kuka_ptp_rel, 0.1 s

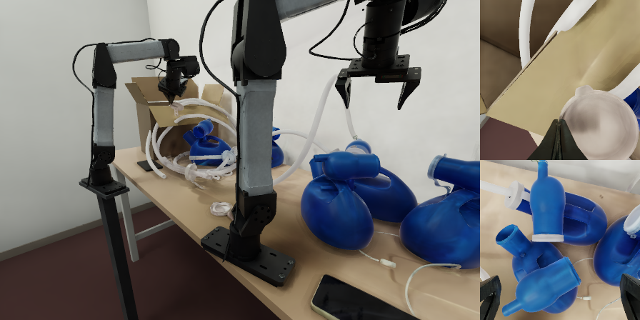R joints -40 89 109 -88 -17 -38, 270 -475 308, 46 0 -89, 1 -100 1, 98. L joints -19 100 111 -92 -44 -41, 343 315 293, 33 62 -72, 50 -76 -42, 2. Camera -312 -514 333, 78 54 -30, 57 -82 0

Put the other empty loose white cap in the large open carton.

L: PTP_REL {A1 4.15, A2 1.35, A3 3.24, A4 0.35, A5 -0.78, A6 2.24}
L: GRIP(0.0)
